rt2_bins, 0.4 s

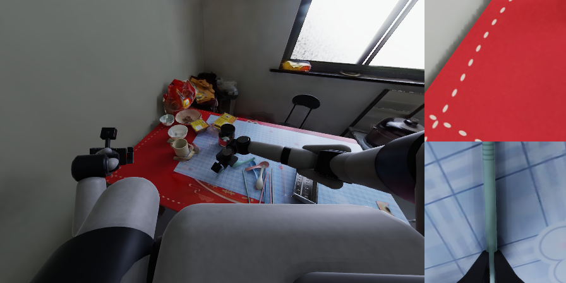R 475 -16 13, 0 -1 -100, 63 78 -1, 3. L 410 468 200, 70 33 -63, 25 -94 -22, 89. Base. Camera 61 59 627, 71 1 -71, 1 -100 0

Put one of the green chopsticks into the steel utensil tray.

0 127 133 135 130 128 128 255 128 128 128 128 128 128 2 128 128 128
